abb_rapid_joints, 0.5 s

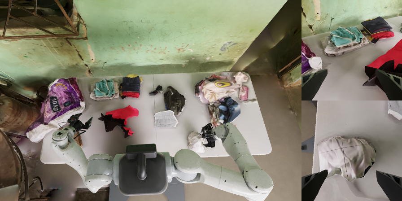R joints -31 25 -2 -116 10 -10 55, 177 -417 126, 1 26 -97, 100 5 2, 79. L joints 102 -73 -140 -114 19 37 -83, 349 405 191, 73 -31 -61, -39 -92 -1, 80. Camera -2 -40 1321, 37 -1 -93, -4 -100 -1
T_ROB_R: MoveAbsJ [-31.1,25.1,-1.7,-116.3,9.8,-10.1,54.7], vmax, fine, tool0;
T_ROB_R: g_MoveTo 79.0;
T_ROB_L: MoveAbsJ [102.4,-72.6,-140.0,-113.7,18.7,37.2,-83.4], vmax, fine, tool0;
T_ROB_L: g_MoveTo 79.6;

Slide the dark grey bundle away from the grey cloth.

T_ROB_R: MoveAbsJ [-27.7,29.7,10.2,-124.9,7.8,-12.2,64.1], vmax, fine, tool0;
T_ROB_R: g_MoveTo 79.3;
